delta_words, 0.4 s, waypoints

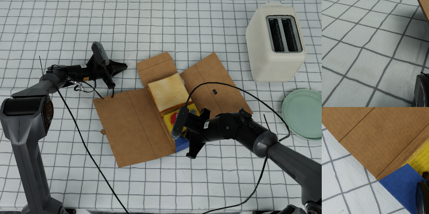R 70 782 244, -43 89 16, 34 0 94, 0. L -135 832 510, 82 42 40, 43 3 -90, 0. Camera 857, 0 92 39, 100 0 0

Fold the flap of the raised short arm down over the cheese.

R right 9 up 44 ccw 1 tipright 1 L right 7 down 4 near 4 tipnear 1 cw 1 tipright 1
